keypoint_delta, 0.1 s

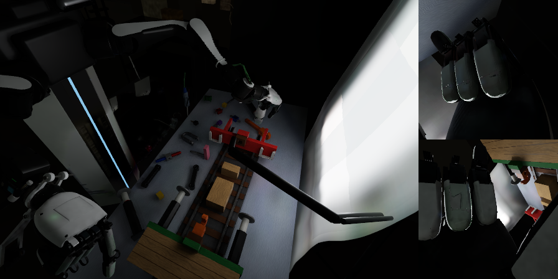R -250 449 88, 18 98 -9, -91 20 35, 95, tips 35 127 69, 35 6 77, 23 74 8, 39 72 -5, 53 72 -17. L 254 588 688, 24 90 -35, 84 -1 55, 50, tips 29 -109 73, 30 -34 77, 20 -74 9, 32 -73 -5, 47 -73 -20. Camera 679, 0 73 68, 100 0 0

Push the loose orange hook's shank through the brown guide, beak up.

R500500500 L500510491502500498492499494t500500500i500499500
